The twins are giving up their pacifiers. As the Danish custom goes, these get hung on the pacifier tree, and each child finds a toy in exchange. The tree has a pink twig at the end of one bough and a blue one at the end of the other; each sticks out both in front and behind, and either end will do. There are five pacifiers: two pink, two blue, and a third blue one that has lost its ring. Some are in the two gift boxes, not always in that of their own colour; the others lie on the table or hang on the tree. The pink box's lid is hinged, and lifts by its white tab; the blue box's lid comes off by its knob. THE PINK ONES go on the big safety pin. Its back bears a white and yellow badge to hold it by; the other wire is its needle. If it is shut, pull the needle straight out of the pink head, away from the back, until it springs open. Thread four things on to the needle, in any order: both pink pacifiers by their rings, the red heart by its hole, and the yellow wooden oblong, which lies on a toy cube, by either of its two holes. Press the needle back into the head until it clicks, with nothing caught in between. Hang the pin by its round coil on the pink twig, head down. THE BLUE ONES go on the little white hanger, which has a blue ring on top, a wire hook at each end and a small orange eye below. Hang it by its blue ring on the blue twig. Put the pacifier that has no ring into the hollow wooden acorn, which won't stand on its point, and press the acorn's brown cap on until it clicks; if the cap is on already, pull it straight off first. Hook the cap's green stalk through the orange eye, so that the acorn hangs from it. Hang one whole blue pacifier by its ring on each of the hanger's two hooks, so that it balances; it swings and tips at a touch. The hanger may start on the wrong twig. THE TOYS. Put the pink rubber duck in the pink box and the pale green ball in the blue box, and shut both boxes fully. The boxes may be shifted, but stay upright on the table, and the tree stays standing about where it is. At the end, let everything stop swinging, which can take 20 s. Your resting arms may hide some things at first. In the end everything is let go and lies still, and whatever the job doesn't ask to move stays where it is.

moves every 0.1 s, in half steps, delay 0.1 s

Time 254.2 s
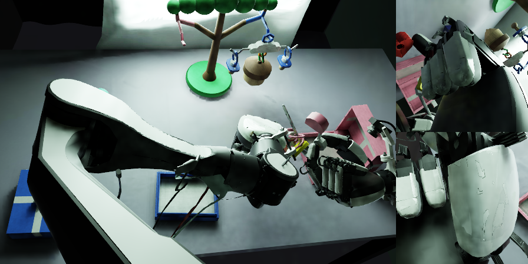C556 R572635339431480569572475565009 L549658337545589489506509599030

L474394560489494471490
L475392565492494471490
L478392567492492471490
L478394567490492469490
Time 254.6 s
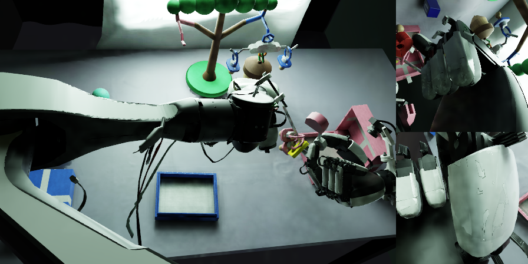C556 R572635339431480569572475565009 L547638345561577480508519598030

L480396569492492468490
L480396569492490468490
L487416559492490473490
L495434550494492478490
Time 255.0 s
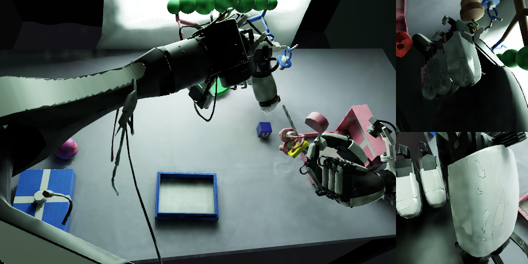C556 R572635339431480569572475565009 L545620354576560475510527596030

L502472527497496489490
L505500513
L510510498
L512512492
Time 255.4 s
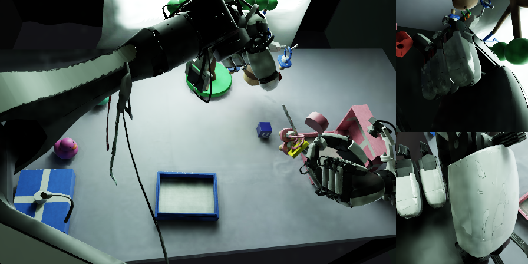C556 R572635339431480569572475565009 L545614359581554476509529595030

L511512494
L511512494
L511512494
L507506496
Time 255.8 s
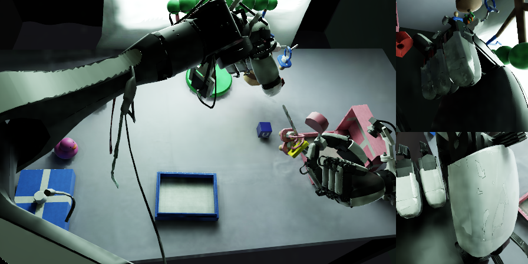C556 R572635339431480569572475565009 L547617358581554476509529595030

L504502496
hold
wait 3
L503506500493504493490
L504512501484506485490
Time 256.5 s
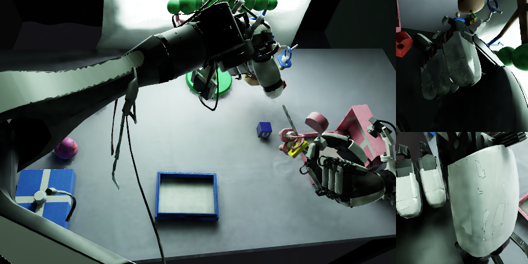C556 R572635339431480569572475565009 L548617357581553474511530595030

L517532499490502490490
L524544498
L526534483
L525524479
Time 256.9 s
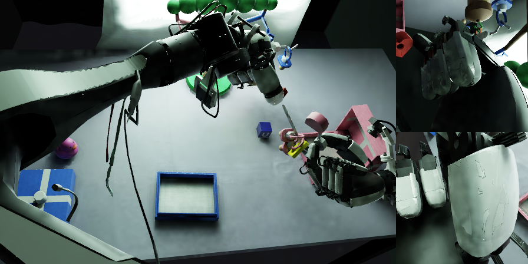C556 R572635339431480569572475565009 L551623357583547471512534593030

L519520488
L518522489
L519524488
L518522487
